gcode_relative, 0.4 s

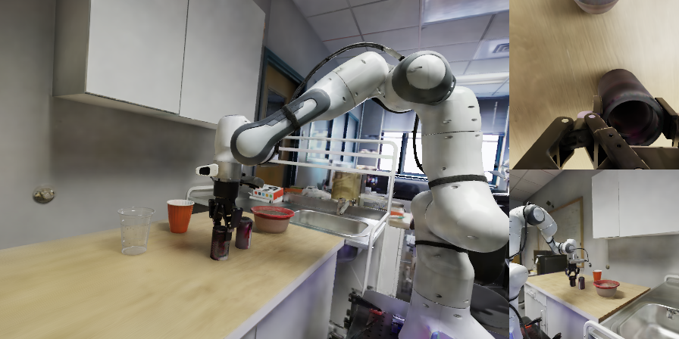R 539 180 220, 1 -1 -100, -97 25 -1, 55. Camera 85 741 464, 54 -84 -6, -83 -54 9

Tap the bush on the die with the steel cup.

G91 G1 X0.8 Y0.0 Z2.7 A-0.2 B0.0 C0.3 S73.6
